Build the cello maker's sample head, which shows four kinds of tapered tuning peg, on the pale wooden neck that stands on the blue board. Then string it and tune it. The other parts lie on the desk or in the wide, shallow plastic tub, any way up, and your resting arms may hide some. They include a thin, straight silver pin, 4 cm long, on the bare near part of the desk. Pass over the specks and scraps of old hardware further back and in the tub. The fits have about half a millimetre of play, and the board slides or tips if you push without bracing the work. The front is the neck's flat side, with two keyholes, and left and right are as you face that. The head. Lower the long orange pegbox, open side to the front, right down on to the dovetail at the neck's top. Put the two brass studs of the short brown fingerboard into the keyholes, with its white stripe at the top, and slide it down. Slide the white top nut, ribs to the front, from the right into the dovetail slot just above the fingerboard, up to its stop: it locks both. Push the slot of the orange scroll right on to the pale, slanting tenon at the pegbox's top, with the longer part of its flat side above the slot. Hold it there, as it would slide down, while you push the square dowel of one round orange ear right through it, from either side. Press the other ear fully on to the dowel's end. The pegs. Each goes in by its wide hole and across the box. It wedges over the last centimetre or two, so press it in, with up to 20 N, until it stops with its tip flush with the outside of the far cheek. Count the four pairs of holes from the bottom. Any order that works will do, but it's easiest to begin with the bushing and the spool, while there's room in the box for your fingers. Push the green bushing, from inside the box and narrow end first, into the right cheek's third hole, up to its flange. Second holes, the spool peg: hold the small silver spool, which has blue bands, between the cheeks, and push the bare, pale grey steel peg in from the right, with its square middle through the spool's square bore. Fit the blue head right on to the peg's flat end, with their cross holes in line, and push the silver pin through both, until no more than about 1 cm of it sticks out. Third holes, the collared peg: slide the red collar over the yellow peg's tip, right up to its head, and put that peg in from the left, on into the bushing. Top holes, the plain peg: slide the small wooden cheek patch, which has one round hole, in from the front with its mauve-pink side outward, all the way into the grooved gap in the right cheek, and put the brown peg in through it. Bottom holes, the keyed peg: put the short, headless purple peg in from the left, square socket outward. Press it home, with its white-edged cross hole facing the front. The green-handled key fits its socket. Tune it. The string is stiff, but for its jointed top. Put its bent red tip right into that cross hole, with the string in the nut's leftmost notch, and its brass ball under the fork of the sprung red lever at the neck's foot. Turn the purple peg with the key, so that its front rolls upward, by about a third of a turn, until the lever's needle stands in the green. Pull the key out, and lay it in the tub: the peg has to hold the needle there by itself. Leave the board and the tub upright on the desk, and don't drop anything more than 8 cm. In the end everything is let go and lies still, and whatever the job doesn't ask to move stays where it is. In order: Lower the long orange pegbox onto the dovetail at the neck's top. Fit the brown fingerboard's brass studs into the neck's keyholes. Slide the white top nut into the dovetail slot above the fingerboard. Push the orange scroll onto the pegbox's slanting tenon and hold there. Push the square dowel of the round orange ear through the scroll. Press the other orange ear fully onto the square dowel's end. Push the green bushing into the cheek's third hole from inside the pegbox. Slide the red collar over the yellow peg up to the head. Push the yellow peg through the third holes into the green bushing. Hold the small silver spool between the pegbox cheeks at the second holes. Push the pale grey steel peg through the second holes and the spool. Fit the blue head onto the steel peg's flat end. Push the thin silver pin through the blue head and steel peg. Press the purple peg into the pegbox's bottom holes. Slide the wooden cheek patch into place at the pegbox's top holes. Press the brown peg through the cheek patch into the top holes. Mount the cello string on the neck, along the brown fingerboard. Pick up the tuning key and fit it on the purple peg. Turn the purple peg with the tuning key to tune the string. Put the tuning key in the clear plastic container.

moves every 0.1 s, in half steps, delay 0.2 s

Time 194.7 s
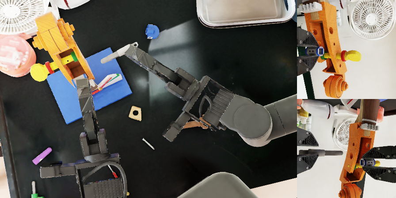C581 R487685308417487554504402482016e614657276 L464681289482476595510403477020e440683158

R486494504505500504490
R486492504
R488492507505502504490
R488490507505502504490
R493494504
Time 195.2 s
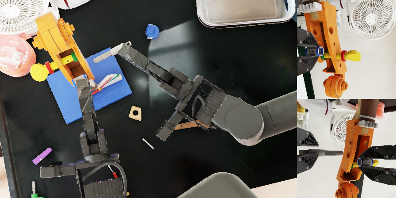C581 R484684308417483553506402479016e611660277 L464681289482476595511403477020e440683158

R497496503
R499496504
R499496502
R501496502
R501496502
R499496502
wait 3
